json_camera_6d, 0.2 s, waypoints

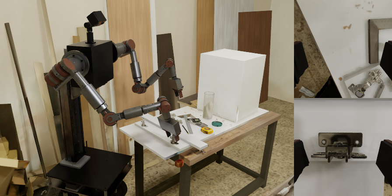R 164 245 1728, 27 81 52, 62 27 -74, 69. L 260 -21 2232, 29 93 23, 29 15 -94, 72. Camera 887, 0 -94 -34
{"right": {"position": [0.164, 0.245, 1.728], "rotation": [0.738, -0.524, 0.425, 0.617, 0.270, -0.739], "gripper": 0.069}, "left": {"position": [0.260, -0.021, 2.232], "rotation": [0.912, -0.341, 0.230, 0.293, 0.148, -0.944], "gripper": 0.072}}

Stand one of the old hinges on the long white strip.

{"right": {"position": [0.163, 0.247, 1.730], "rotation": [0.739, -0.523, 0.424, 0.616, 0.271, -0.740], "gripper": 0.060}, "left": {"position": [0.262, -0.022, 2.231], "rotation": [0.912, -0.341, 0.228, 0.292, 0.149, -0.945], "gripper": 0.072}}
